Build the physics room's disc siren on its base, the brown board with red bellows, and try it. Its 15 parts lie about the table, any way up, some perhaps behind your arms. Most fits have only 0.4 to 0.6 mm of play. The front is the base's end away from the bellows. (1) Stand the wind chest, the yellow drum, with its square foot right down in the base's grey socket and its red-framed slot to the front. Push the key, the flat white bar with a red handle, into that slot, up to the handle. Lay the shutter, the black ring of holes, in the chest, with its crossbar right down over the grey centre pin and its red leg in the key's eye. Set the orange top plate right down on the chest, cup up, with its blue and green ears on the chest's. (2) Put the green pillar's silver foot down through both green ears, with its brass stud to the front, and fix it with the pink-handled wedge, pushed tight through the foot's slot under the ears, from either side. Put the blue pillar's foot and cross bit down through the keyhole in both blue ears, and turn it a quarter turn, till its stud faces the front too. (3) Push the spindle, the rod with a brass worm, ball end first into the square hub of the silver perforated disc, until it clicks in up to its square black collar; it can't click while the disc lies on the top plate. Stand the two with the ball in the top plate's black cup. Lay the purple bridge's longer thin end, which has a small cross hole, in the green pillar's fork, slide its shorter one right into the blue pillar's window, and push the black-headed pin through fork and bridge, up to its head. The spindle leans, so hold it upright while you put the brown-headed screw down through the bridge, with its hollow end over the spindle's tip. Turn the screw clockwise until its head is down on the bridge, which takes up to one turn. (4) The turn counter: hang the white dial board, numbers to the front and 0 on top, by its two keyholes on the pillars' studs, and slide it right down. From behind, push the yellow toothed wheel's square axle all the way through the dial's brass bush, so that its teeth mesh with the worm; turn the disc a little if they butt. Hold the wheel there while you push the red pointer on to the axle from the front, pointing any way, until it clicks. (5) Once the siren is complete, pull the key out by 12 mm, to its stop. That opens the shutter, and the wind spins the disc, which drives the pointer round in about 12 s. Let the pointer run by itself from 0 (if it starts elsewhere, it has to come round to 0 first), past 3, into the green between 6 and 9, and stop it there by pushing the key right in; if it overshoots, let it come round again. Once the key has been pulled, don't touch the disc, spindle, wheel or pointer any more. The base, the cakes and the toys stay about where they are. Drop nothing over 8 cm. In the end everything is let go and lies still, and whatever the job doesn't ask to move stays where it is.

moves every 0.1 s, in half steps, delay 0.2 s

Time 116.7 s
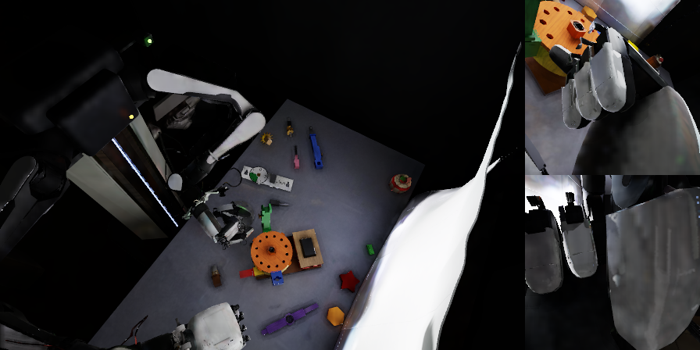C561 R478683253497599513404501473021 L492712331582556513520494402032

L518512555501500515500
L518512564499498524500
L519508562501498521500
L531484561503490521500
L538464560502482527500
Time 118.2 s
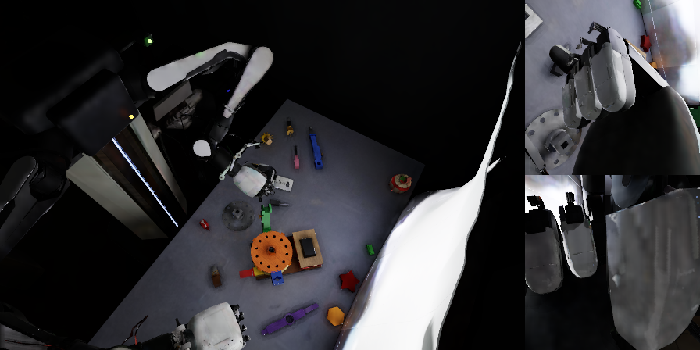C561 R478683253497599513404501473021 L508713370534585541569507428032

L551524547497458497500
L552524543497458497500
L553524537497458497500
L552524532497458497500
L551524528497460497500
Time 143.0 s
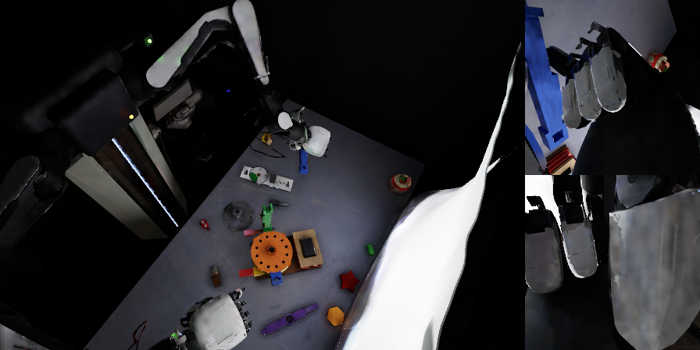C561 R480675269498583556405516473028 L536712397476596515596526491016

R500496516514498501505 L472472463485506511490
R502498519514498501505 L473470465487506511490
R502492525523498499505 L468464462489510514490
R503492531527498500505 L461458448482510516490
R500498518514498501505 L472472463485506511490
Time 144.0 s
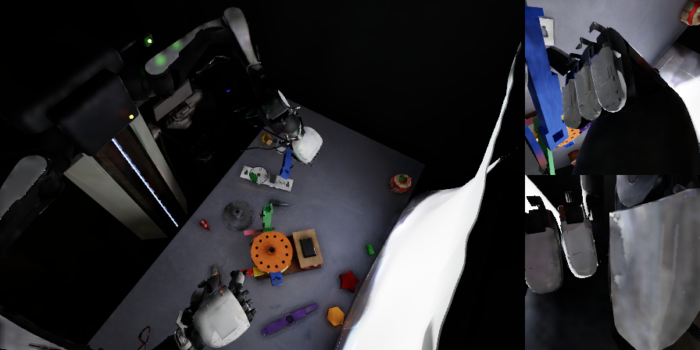C561 R482670280498558581406525479029 L521696379456590502585542470016

R502492527521498499500 L470462452489512514490
R501490533526496502500 L465454439484516515490
R498498526516496502500 L478468454488512509490
R500498525516496500500 L478470454490510510490
R502492529523498499500 L474464451489512512490
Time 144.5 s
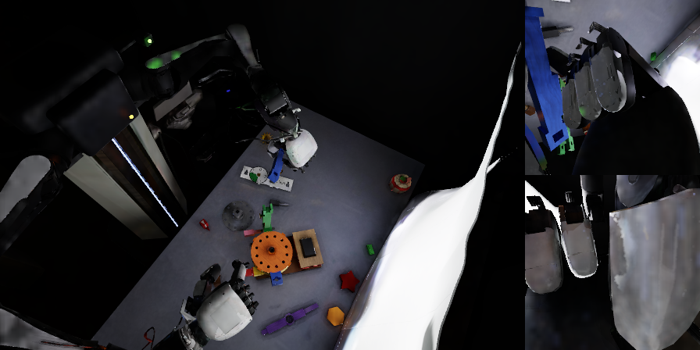C561 R482668285497543590406529483029 L514688369446584498577548458016

R503492533525498500500 L469456438487516513490
R500498527516496502500 L478470452490514510490
R500496527516496502500 L479472450490514508490
R502492529522498501500 L474468443489514512490
R500490535527496500500 L471462432487518513490
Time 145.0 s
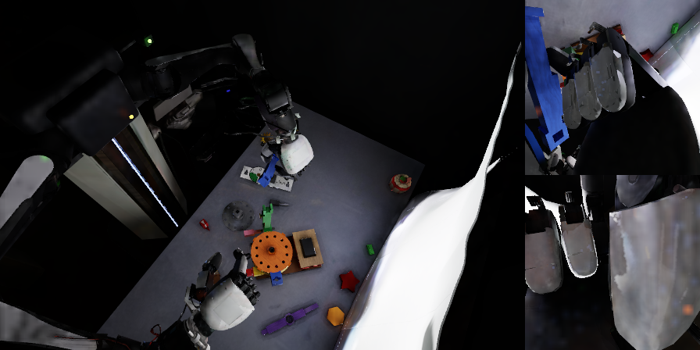C561 R483666290497529596406532487029 L508681360439579497569551448016

R498498528516496500500 L479472448492514508490
R500498529516496500500 L480476446492514508490
R502492529520496501500 L474476436489516512490
R501490533525496500500 L468472425487520513490
R500496527516496500500 L478480446492514508490
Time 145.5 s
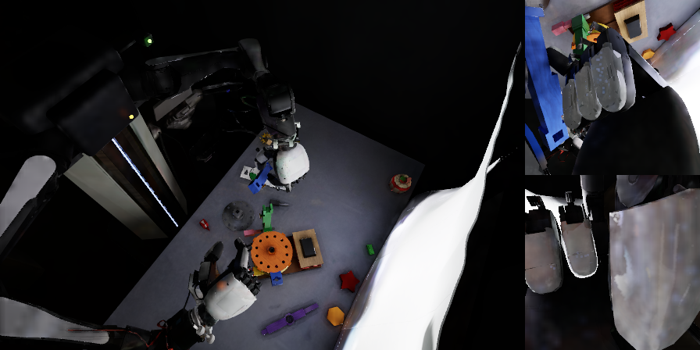C561 R484663295496511599407535493029 L502675349431572498557553437016

R499498522512496501500 L476488445492514508490
R500496518512498501500 L470490436491518512490
R500494518515500499500 L464490424489520514490
R498500516510498500500 L474490443492514508490
R497502512 L475496449494514509490
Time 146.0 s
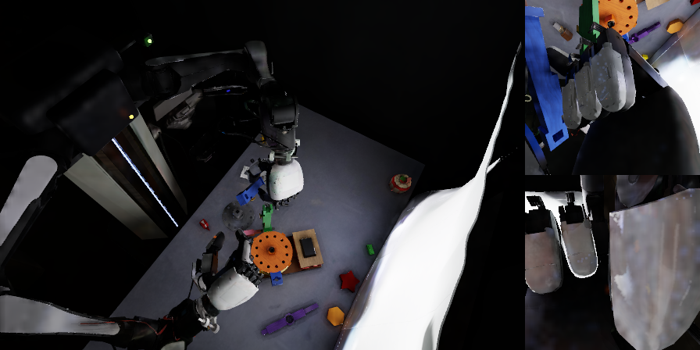C561 R484661300495498600407536496029 L496672335424565502543553426016

R499502504 L476500451494514509490
L476502451493512511490
L477500456494512509490
L481500465494510507490
L484500470497506505490
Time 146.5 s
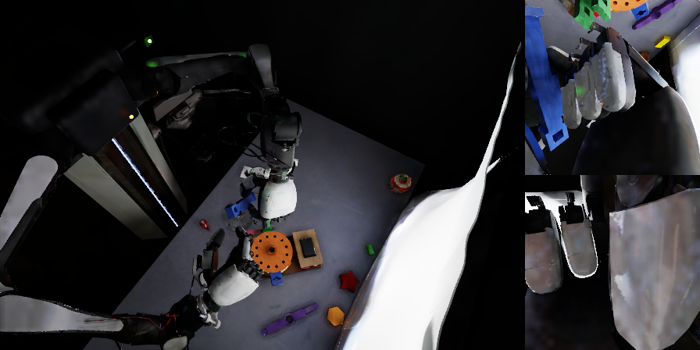C561 R484662301494496600407536496029 L491671326420559507531552420016

L487500475497504503490
L488502479497506503490
L490502481497506503490
L490502481
L490500481497504503490
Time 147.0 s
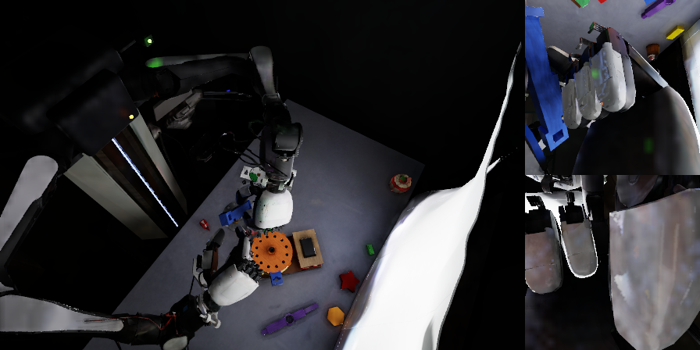C561 R484662301494496600407536496029 L489672321418557510525551418016

L490500481497504503490
L493500486
L496502491
L497500493
L499500496
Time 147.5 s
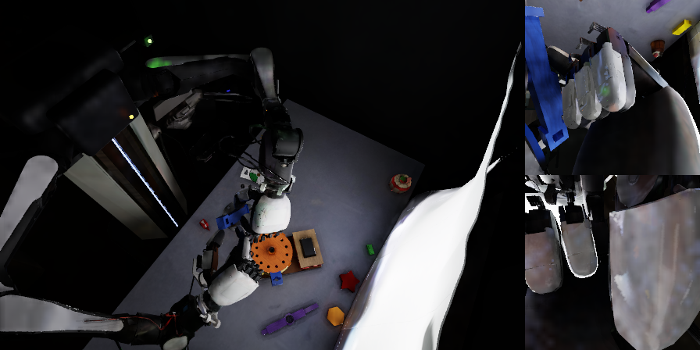C561 R484662301494496600407536496029 L488672319418556511523550417016

L499500496
L497500495
L499500496
hold
hold
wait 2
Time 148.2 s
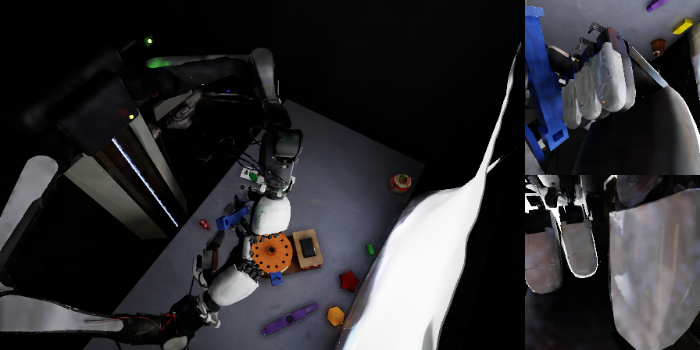C561 R484662302494496600407536496029 L488672318418556511523550417016

R503500515
R504500526
R503498530500498498500
R501496521
R500496516
R499498514
R498498516
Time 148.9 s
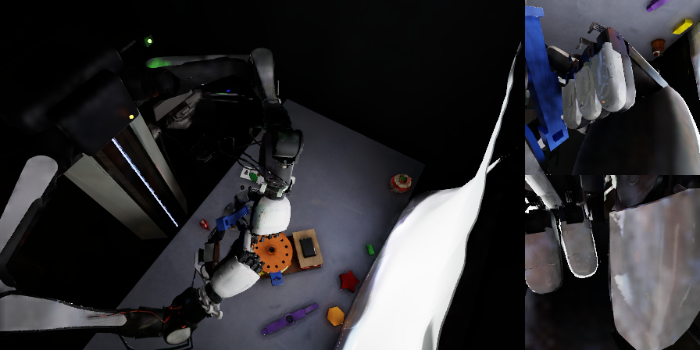C561 R484662306493496600407537495029 L488672318418556510523550417016

R499496514
R499496514
R501496515
R500496508
R502496502
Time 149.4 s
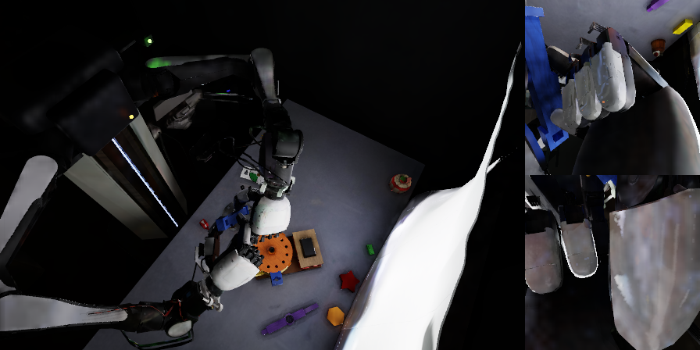C561 R484662310493496600407537495029 L488672318418556510523550417016

R500498500500502500469
R502498498500502500469
R500498500500500500480
R502498498500500500486
R502498498500500500486
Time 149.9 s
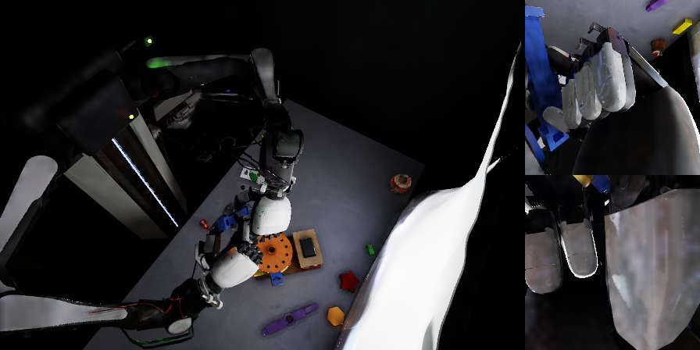C561 R484662310493496600407537495017 L488672318418556510523550416016

R500498500500500500486
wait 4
L500500500500500500525
L500500500500500500525
L500500500500500500519
L500500500500500500512
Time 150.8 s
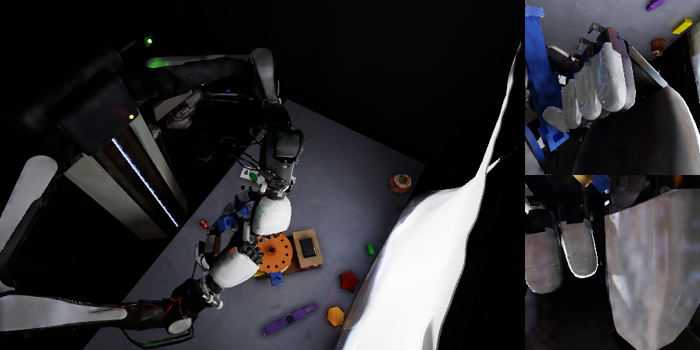C561 R484662310494497600407536495017 L488672318418556510523550416025

L500500500500500500508
L500500500500500500506
L500500500500500500505
L500500500500500500505
L500500500500500500505
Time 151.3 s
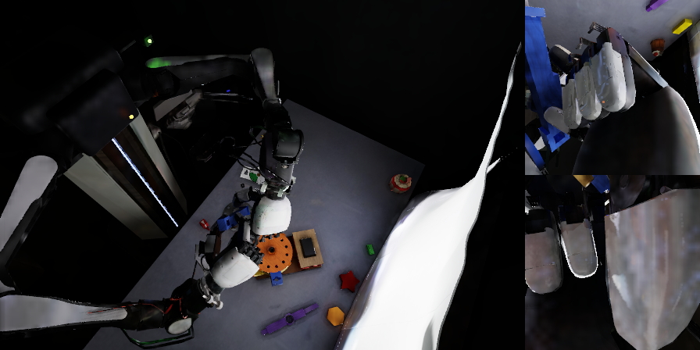C561 R484662310494496600407537495017 L488672318418556510523550416031

L515490497
L532480495
L541474493
L539474491
L522484493
L507492495
hold
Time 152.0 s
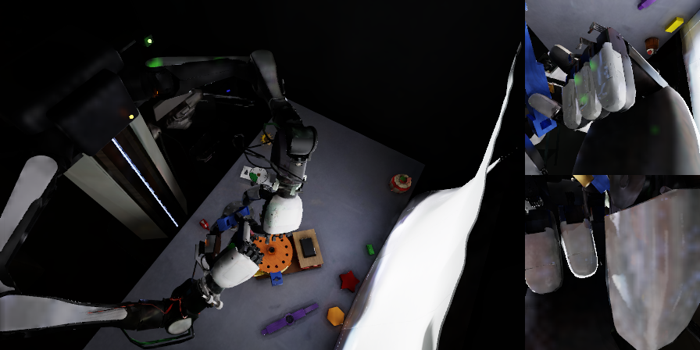C561 R484662310493496600407537495017 L495668317417555510523550417032

hold
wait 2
R505510487489500504490 L506498518503498495500
R510518476477498509490 L514496536507494489500
R524520467473500512490 L524498557508490483500
R538514461475504511490 L530502573509488479500
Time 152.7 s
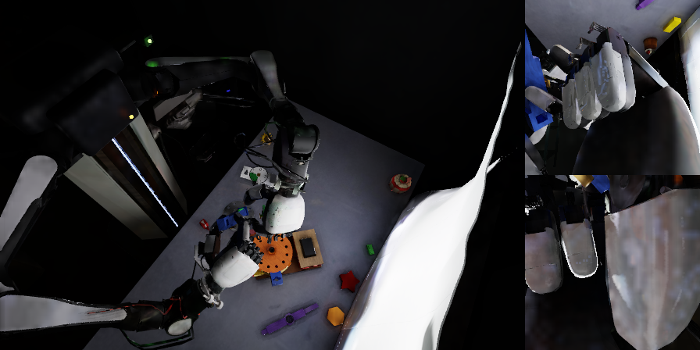C561 R484665309490505599406531489017 L496667321420559510527551418032

R540512468478504507490 L530504573508488481500
R546514468478502507490 L532510573510486482500
R553514467477500509490 L532516575511484480500
R559514464478502507490 L532518577511484480500
R561516459480504508490 L530528575511486480500
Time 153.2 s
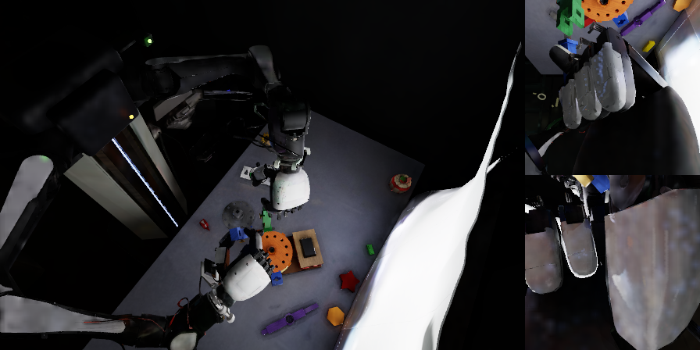C561 R493669301488525596403520483017 L503668336430571508543551426032

R557518456479504510490 L530536573513484480500
R558518454477504509490 L529538572513484480500
R555514457480504508490 L527544570515484481500
R554510463482504506490 L523550569514484483500
R551512467482502506490 L523552569515486481500
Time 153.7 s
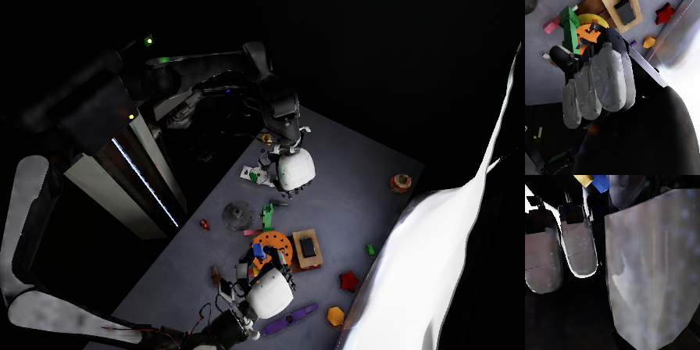C561 R504674291486541590402507482017 L510676351442581509560549437032

R535504481489502504490 L514534546509490488500
R529502490494502501490 L514534546509490490500
R524504493493500503490 L518540554511488486500
R527510490491500504490 L520548566514486483500
R520502494 L513534550511490488500
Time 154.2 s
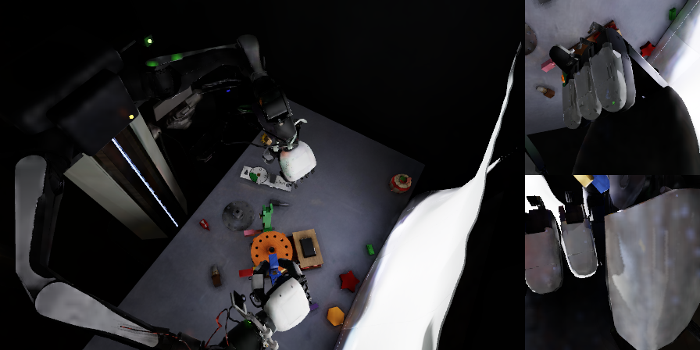C561 R511677286485549586402501482017 L514685362452587512571546447032

R512502501 L511530552511490488500
R506508501 L515534559514488485500
R504512501 L516542571516488483500
R504510501 L512528554513492489500
R503504503 L512524556513492489500
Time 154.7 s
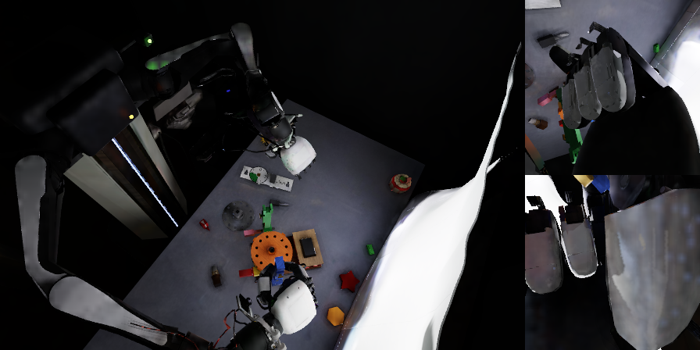C561 R512679285485550585402501482017 L517692373460590516580543458032

R503500503 L512526562514490485500
L513532577519488482500
L511520560513492489500
L511518558513494489500
L512522562514490485500
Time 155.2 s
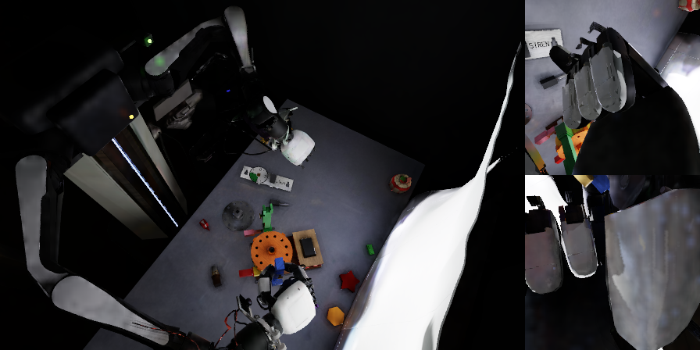C561 R512680285485550585402500482017 L520699387469592523588537469032

L512526581522490483500
L509516558517496489500
L510516556517496489500
L511524560516492485500
L513528577522492485500
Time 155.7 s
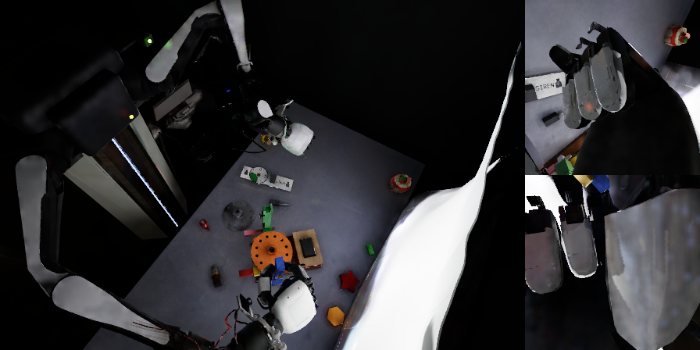C561 R513680286485550585402501482017 L523704398477593529593530479032

L508518553516498491500
L507522549516498491500
L510530554518494486500
L512536571526494485500
L508526545518498492500
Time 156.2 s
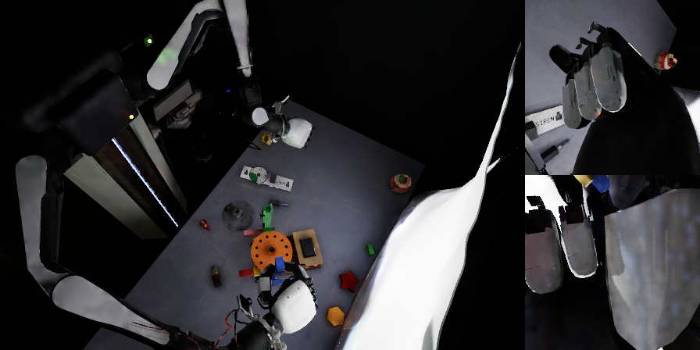C561 R513680286485550585402501482017 L525710414486591540598519491032

L505532540516498493500
L510540547515494487500
L511544560522494486500
L503536540516498493500
L502536529513498495500
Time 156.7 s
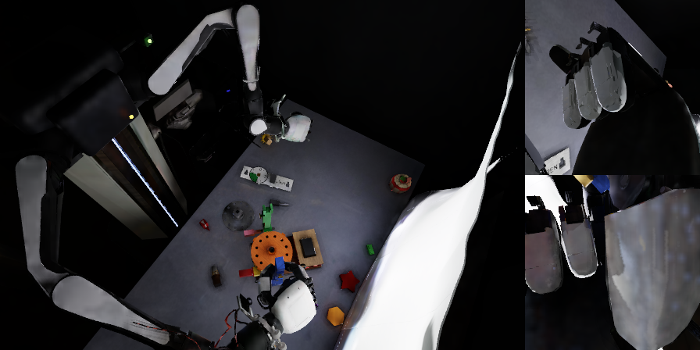C561 R513680286485550585402501482017 L528716426492586550599510499032

L504532528512496494500
L503530530510496494500
L501528523507498495500
L499522520509498496500
L501518515507500497500
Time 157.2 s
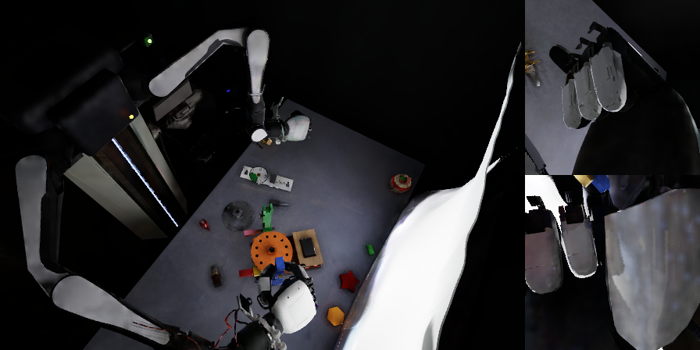C561 R513680286485550585402501482017 L529723433495582557600504503032

L501514513505500497500
L501512513
L504510511505498497500
L504510511
L502510511503498497500
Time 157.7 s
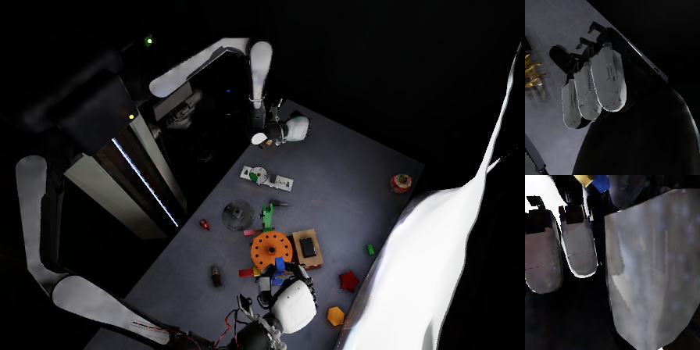C561 R513680286485550585402501482017 L530726435497580560600501504032

L498508508
L499504504
hold
hold
hold
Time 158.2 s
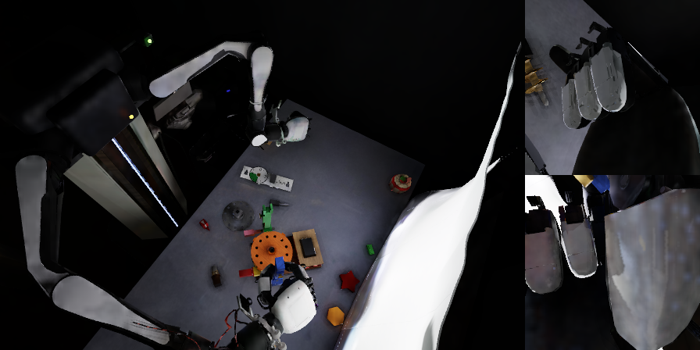C561 R513680286485550585402501482017 L530727436497579561600500504032

R500504500
R500508500
R500510500
R500510500
R500506500
R500506500
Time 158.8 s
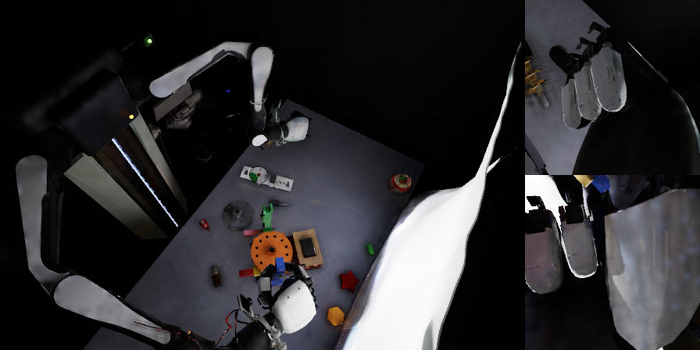C561 R513681286485550585402501482017 L530727436497579561600500504032

R502506498
R500506498
R500508498
R500508500
R500508500
